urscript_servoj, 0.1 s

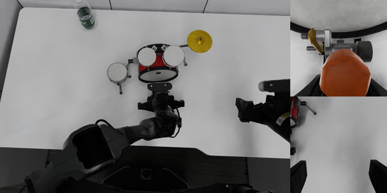R joints 10 60 -55 0 55 0, 268 -265 274, 56 11 -82, 16 -99 -2, 76. L joints -62 129 -80 54 45 -107, 332 -23 15, 57 8 -82, 13 -99 -1, 45. Camera 100 16 864, 27 2 -96, 6 -100 0
servoj([0.1751, 1.0512, -0.9598, 0.0017, 0.9609, 0.0006]) # right
rq_move(61) # right
servoj([-1.0831, 2.2466, -1.4041, 0.9469, 0.7808, -1.8647]) # left
rq_move(140) # left

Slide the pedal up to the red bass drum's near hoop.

servoj([-1.0760, 2.2559, -1.4255, 0.9362, 0.7847, -1.8455]) # left
rq_move(255) # left
